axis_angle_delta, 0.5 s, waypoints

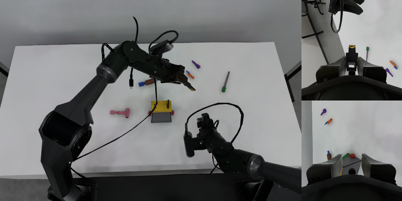R 239 -137 169, 64 10 -77, -74 -20 -64, 35. L 356 -53 313, -4 -76 -65, 27 62 -74, 20. Camera 20 38 954, 38 2 -93, -1 -100 -2

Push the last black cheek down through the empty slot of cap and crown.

right position: 0.0 0.0 0.0; rotation: 0.60 -0.15 -0.78 0.6; gripper: 3.6
left position: -0.2 1.8 -1.3; rotation: 0.38 -0.71 -0.60 25.3; gripper: 0.0
